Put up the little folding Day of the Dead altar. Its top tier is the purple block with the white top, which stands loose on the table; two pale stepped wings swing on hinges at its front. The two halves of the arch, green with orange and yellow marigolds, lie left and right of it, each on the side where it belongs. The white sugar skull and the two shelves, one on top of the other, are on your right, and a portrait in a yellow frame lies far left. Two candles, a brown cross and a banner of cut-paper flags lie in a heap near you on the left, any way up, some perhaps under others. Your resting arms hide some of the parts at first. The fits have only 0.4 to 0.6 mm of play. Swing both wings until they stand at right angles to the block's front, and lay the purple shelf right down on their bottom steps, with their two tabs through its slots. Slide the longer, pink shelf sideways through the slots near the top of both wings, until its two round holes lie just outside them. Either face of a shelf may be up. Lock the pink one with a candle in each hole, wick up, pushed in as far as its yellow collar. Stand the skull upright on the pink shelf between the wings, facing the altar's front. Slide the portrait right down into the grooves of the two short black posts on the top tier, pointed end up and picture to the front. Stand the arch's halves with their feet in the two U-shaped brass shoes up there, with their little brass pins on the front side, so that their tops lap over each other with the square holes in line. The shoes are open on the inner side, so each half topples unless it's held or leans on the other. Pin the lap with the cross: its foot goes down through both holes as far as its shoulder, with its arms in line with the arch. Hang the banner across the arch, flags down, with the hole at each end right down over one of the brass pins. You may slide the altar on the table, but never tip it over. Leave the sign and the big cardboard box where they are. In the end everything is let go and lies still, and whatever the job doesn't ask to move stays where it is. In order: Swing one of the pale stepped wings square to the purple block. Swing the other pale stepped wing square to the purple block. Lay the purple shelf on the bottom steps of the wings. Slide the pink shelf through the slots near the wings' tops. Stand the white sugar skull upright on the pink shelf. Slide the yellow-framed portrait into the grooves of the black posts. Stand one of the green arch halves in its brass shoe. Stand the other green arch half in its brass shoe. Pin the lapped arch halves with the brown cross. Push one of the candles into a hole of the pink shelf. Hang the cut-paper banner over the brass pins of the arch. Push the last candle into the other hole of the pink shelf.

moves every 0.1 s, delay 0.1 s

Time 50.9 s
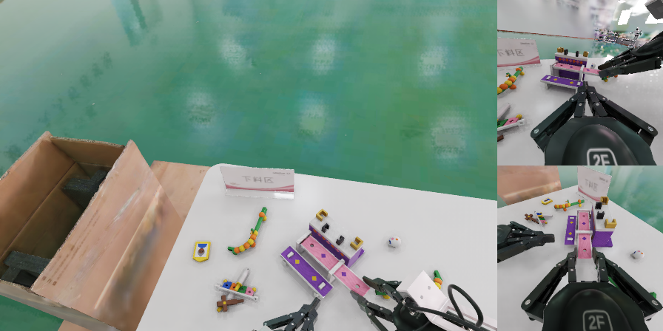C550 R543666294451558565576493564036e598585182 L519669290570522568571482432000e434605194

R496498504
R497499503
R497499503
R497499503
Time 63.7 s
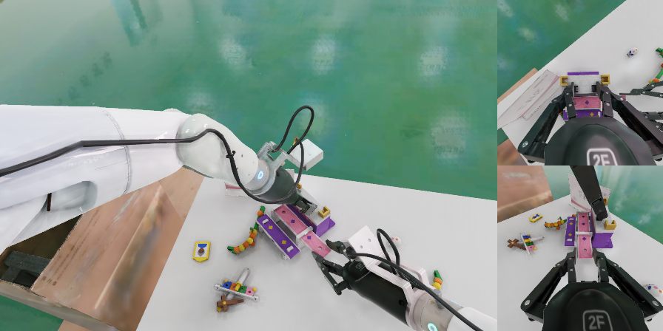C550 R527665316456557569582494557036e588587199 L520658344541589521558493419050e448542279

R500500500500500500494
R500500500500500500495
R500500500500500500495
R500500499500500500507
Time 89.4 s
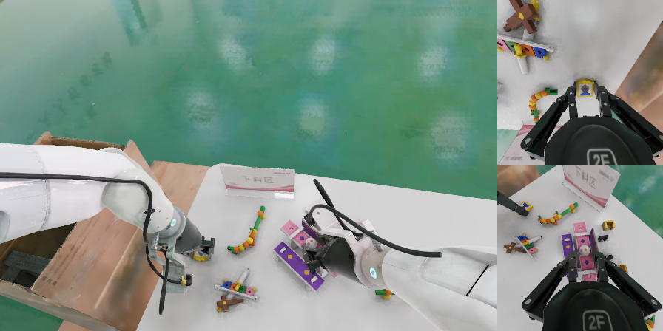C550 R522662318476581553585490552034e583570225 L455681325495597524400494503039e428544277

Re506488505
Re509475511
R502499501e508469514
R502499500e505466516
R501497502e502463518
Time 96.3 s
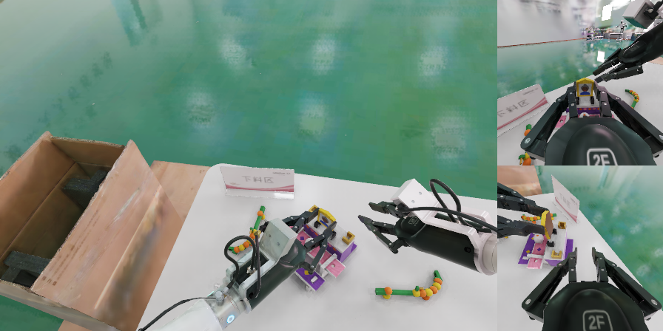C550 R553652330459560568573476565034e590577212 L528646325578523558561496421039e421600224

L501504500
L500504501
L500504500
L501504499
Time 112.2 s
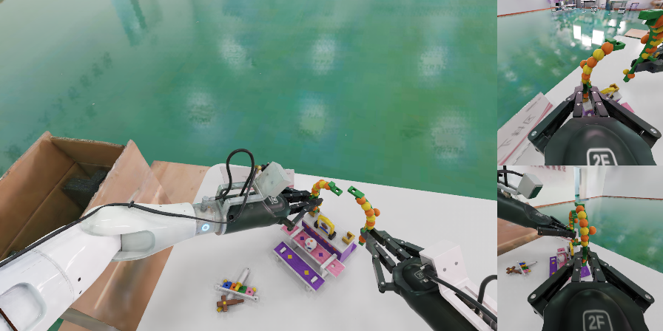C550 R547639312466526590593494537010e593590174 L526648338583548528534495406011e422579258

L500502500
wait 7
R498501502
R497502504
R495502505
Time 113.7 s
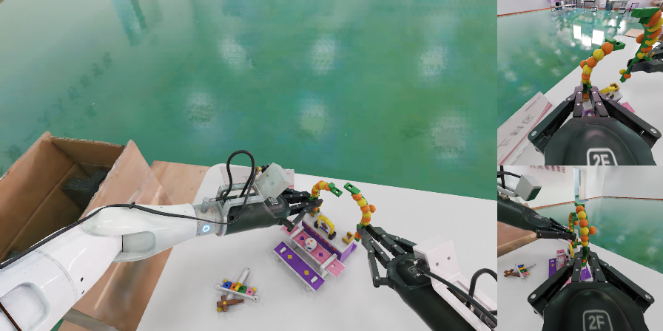C550 R545640315466525591593495536010e590592176 L526648338583548528535495406011e423579258

R495502504
R495502505501500501490
R495502505e489507503
R495501505
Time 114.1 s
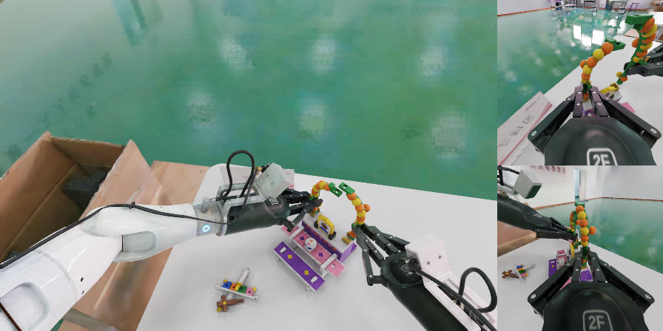C550 R543641316466524591593494536010e587594177 L526648338583548528535495406011e423579258

R494502505
R496504503
R498504502
R500504501
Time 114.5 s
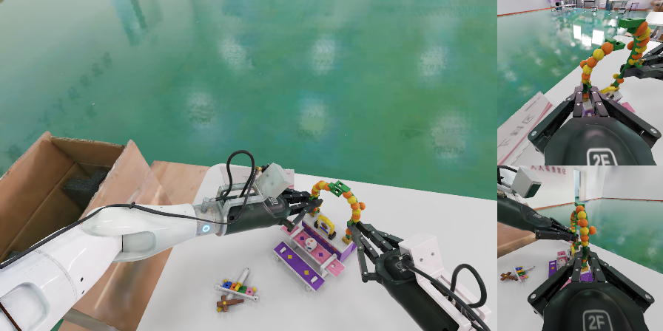C550 R542642318466524591593495536010e584596178 L526648338583548528535495406011e423579258

R499503501
R499502501
R499502500
R500503500
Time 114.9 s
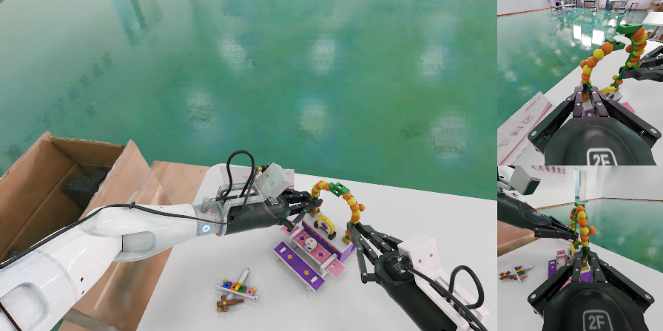C550 R542643318466524591593495536010e583596179 L526648338583548528535495406011e423579258

R500504500
R500503500
R500502500
hold
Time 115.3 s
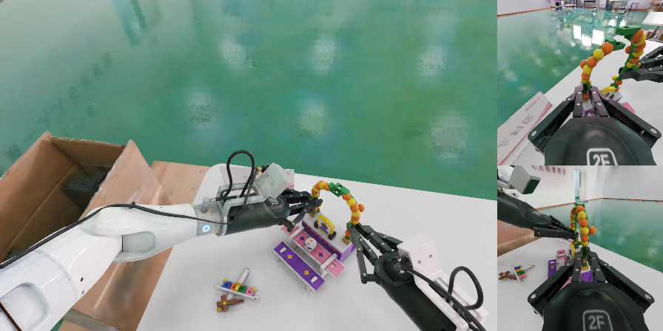C550 R542644318466524591593494536010e582596179 L526648338583548528535495406011e423579258

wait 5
R500503500 L499501500
R500505500500501499490 L499502500
R500505500
R500505500
R500503500
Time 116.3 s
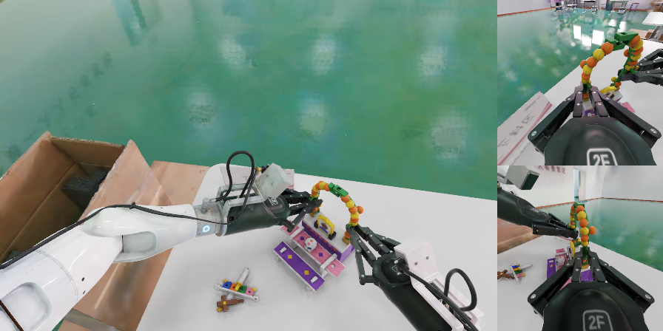C550 R542646318467524591593494536010e581597179 L526649338583548528535494406011e423580258

R500502500499500499490
hold
hold
hold
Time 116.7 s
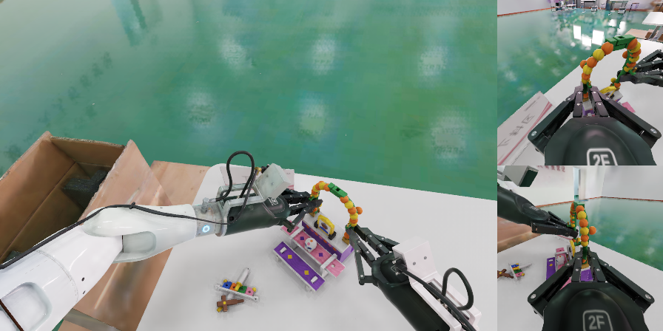C550 R541646318467525591593493536010e581597179 L526649338583548528535494406011e423580258

hold
R500501500500500500514 L500500500501500500515
R500501500500500500514 L500500500501500500515
R500501500500500500512 L500500500500500500512
L501498501
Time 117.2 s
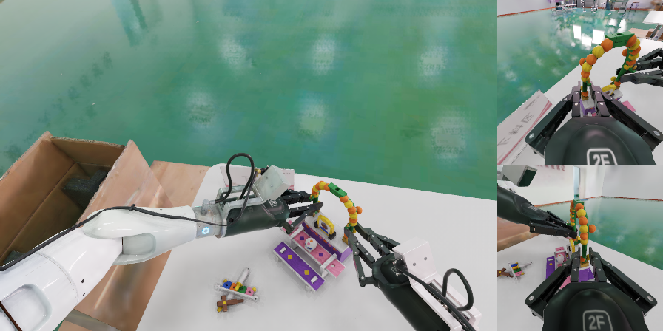C550 R542647318467526591593493536022e581597179 L526649338583548528535495406023e423580258

L501498501
L502498500
L502498500
hold
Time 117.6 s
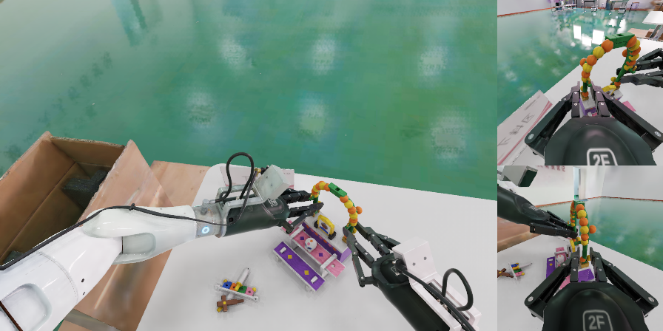C550 R542647318467525591593493536023e581597179 L526649338583548528535495406024e423580258

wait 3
R501499498 L495498498
R502498496 L491495496
R505496490 L477496489498501502540
R508495486 L467497482496502504540
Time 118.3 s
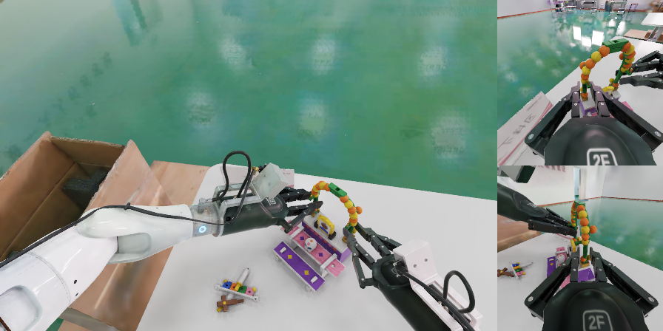C550 R542646317467525591593493536023e582597178 L524647337584547527534495406029e420578258

R511494483 L459508475491505510529
R513491483 L457516470487507515511
R514488485 L458515470487509520500
R514487486 L459516469487510523500
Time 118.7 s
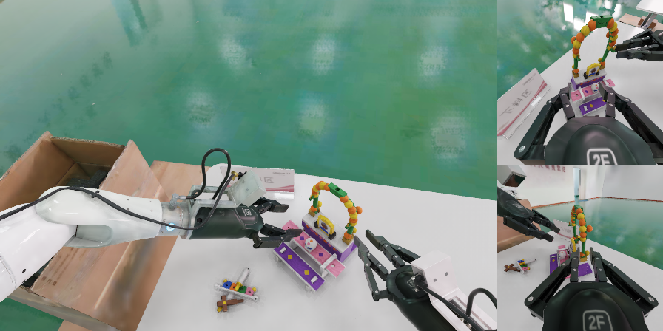C550 R546643310467525591593493536023e586595171 L509651326576563513529484405064e411566261

R513487489 L460514470489511527500
R512489491 L461515470491511530500
R508491494 L466513471495511532500
R506495496 L467514472498511533500
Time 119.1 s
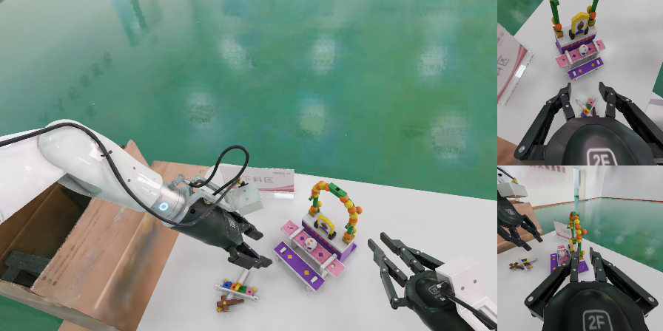C550 R550638306467525591593493536023e591591166 L493657313546588492524479405064e417549272

R503497498 L466513473501510533500
R501499499 L465513473502508534500
L468513475503506530500
L473511477504504526500e554502505
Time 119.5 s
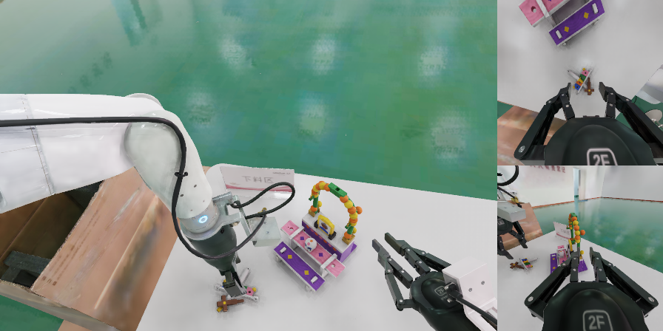C550 R551637305467525591593493536023e592590165 L477663300495599490523492403064e437537279

L479508483504503518500e537508501
L488506487502503512500
L493504494501501506500
L498502497
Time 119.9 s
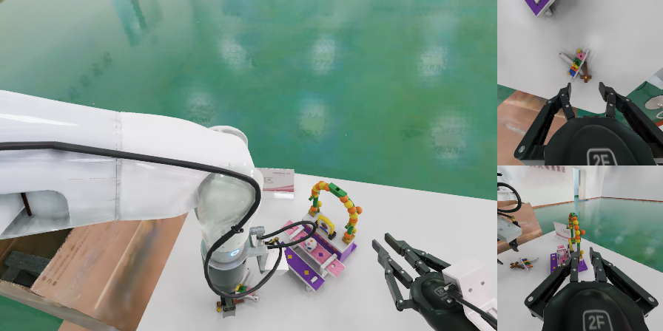C550 R551637305467525591593493536023e592590165 L472665296477597495522500402064e450538280

L498501499
L499501499
L499501499
L498501499
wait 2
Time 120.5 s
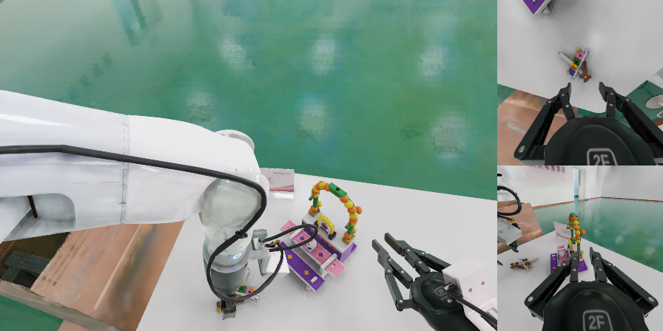C550 R551637305467525591593493536023e592590165 L472665296476597495521501402064e451538280

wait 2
R501499502 L500500500499504500500
R501497503 L500500500498507500500
R502495508501498499500 L500500500496516500500
R502494512502497499500 L501500499495523499500
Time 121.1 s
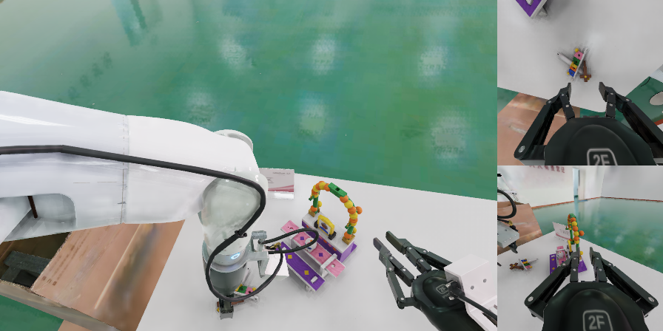C550 R552636306467525591593493536023e593590167 L471665296475597496512498401064e451539280

R504492515502497499500 L501500499494528499500
R502491516502496499500 L501500500493532500500e495508499
R502490517502496498500 L501500500492533500500e496509499
R503491517502496498500 L499500498492533500500
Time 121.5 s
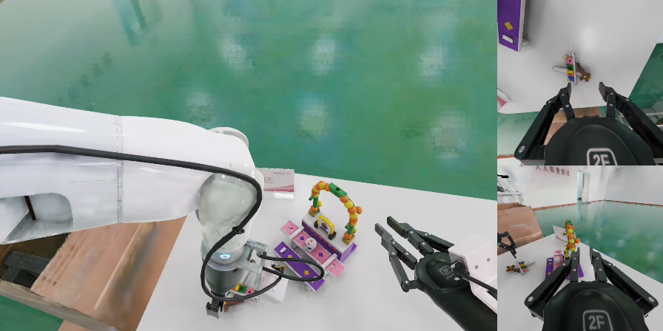C550 R554632313463523590591490540023e595588175 L473666296474596498462487409064e449540280

R502491516503496499500 L498500499493532500500
R503491517503496499500 L500500499492533499500
R501490517502496499500 L500500499492533500500
R502489518502496499500 L500500499493532500500
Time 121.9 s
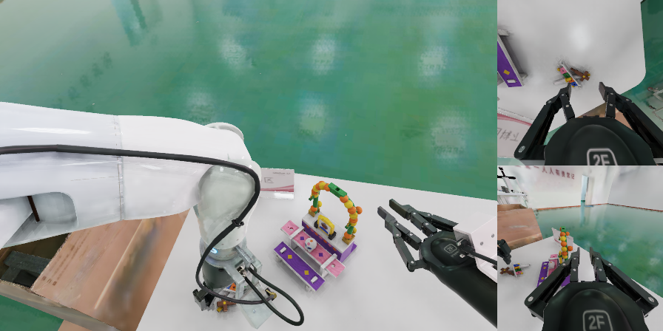C550 R556629319459521589589488544023e596586183 L473666296473596500426480435064e449541279

R501491517503496499500 L501500498492533500500
R501491516503496499500 L500500499492533500500
R500492513502497499500 L501500498492533499500
R500493511502497499500 L501500498492533499500
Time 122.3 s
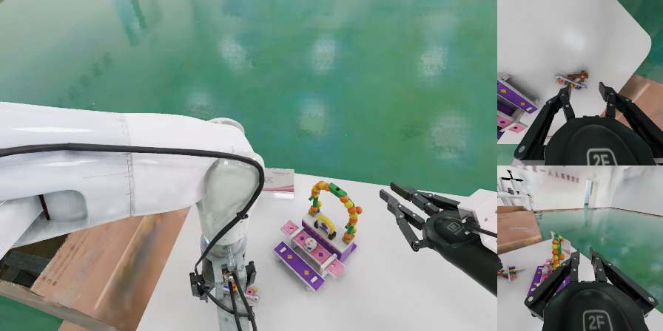C550 R558625326456518588587485547023e595584193 L473666295474597503405475482064e450541279

R499498507 L501499498493533500500
R498498505 L501499498493533500500
R497500502 L501500499493534500500
R498501500 L499500500492533500500
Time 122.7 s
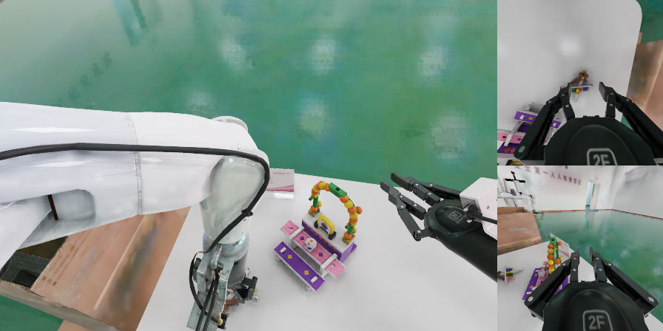C550 R558623329454517587586484549023e594582199 L474666294477597505411477539064e452542279

R498501499 L500500499492533500500
R498501499 L500500498493533500500
R498502499 L501500498493533500500
R499503499 L500500499493533500500
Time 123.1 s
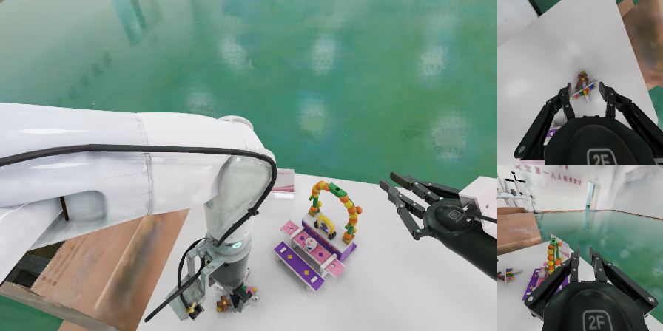C550 R558623329454517587586484549023e594582199 L473666293479598505437482575064e454542279

L500500500493530500500
L499500500494526500500
L500500499496517500500
L500500499498511500500
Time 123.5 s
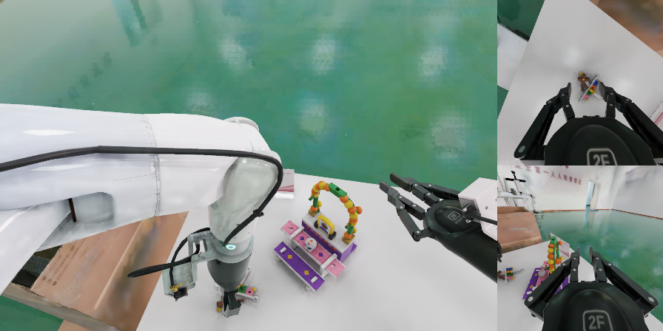C550 R558623329454517587586484549023e594582199 L473666292481598505472490596064e455542279

L500500500499505500500
hold
hold
hold
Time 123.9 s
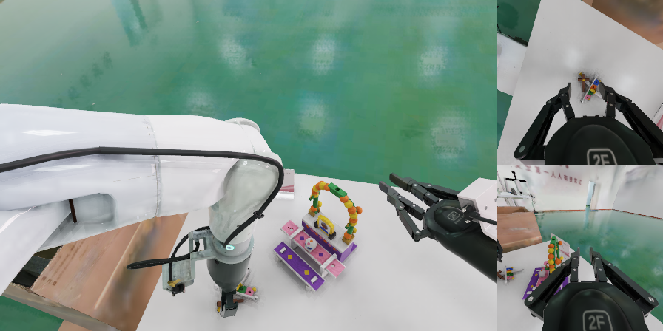C550 R558623329454517587586484549023e594582199 L473666292481598505478491597064e455542279

hold
L498511499501501497484
L495523498501501494484
L490527499501500495489
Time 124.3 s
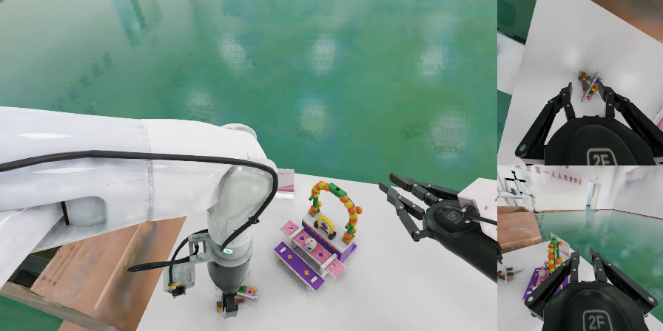C550 R558623329454517587586484549023e594582199 L473669292485599505479492597056e453543279

L491524500501499496500
L495518500
L496512500
L499506501
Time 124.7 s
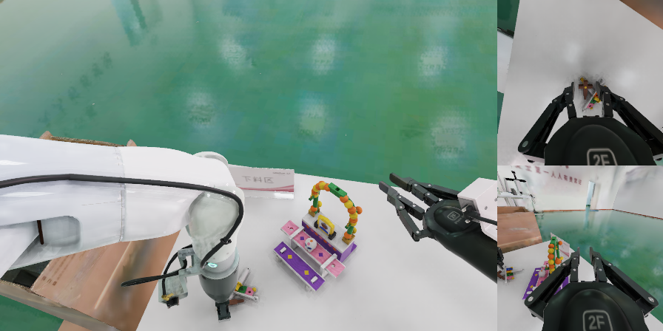C550 R558623329454517587586484549023e594582199 L470678292489599506478492597049e446548278

L499502501
L500500501501500500465
L500500501501500500465
L500500501500500500476
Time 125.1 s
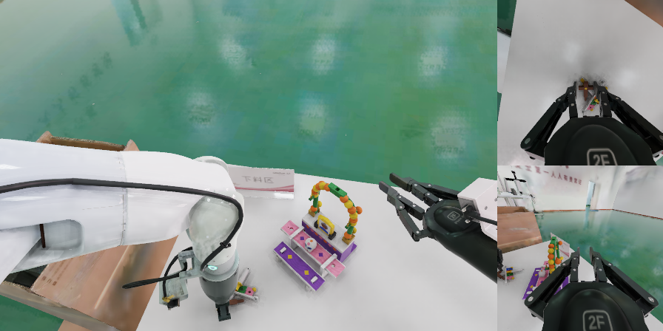C550 R558623329454517587586484549023e594582199 L470679291489599506478492597036e445549278

L499500502500500500483
L500500501500500500483
L500500500500500500483
hold
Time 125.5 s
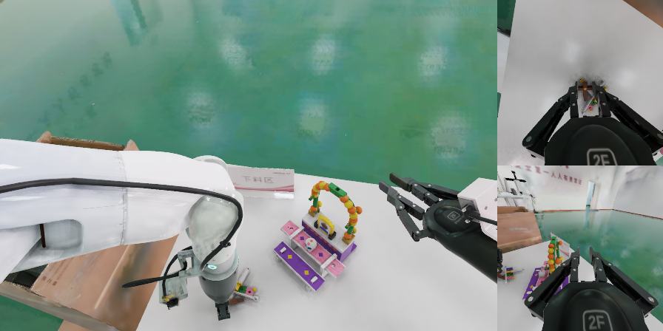C550 R558623329454517587586484549023e594582199 L470679292489599506478492597033e445549278

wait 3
L500495500
L500490500
L496483505502498497490
L492478510503495494490
L479488523505489488490
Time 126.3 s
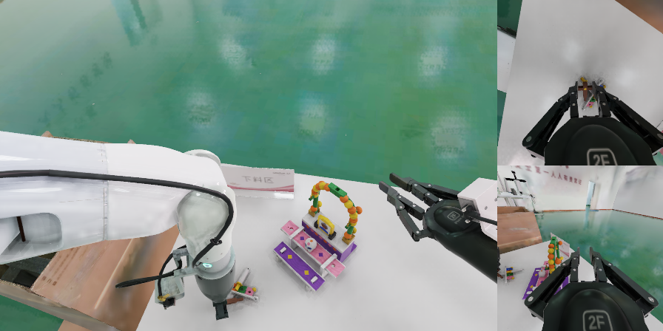C550 R558623329454517587586484549023e594582199 L469674292492599507477491597033e439546278

L471501532506485482490
L464510531505484482490
L468513525504484483490
L482515514502490489490
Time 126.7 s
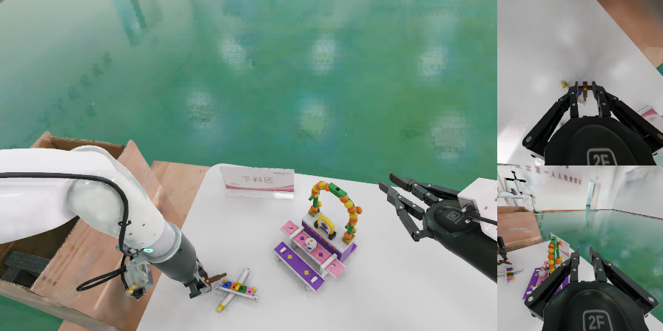C550 R558623329454517587586484549023e594582199 L460674304514598514458493591033e415545272

L490516505500495496490
L502511500
L502507499
L502504499
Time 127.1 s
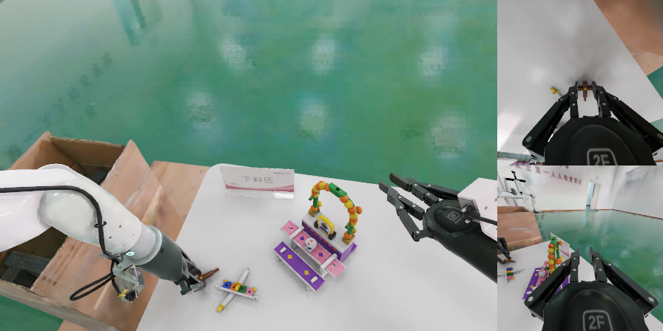C550 R558623329454517587586484549023e594582199 L456679306519597516452495587033e408549268

L501502500
hold
hold
hold
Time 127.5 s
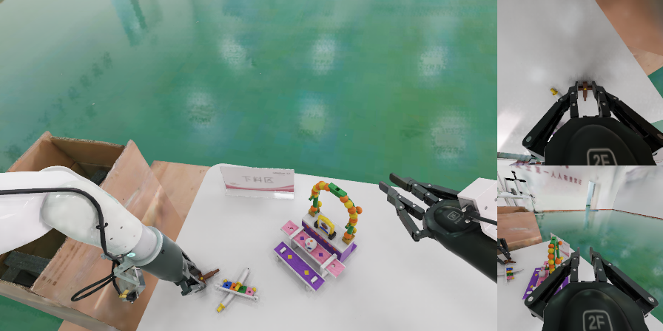C550 R558623329454517587586484549023e594582199 L456680306519597516452495587033e409550268

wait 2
L501502500
L501504500
L500504499
L500503500
L500502500500500500517
